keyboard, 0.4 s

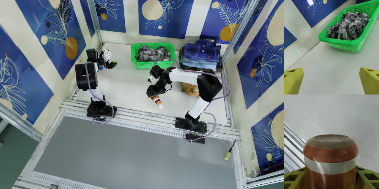R 70 879 639, -35 94 2, 83 30 46, 52. L -221 787 923, 65 28 71, 59 41 -70, 77. Camera 981, 0 81 59, 100 0 0

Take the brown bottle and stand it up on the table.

R> a9 r41 w74 k14 e25 j12 x40 L> d70 r41 s58 i10 e18 j14 x11
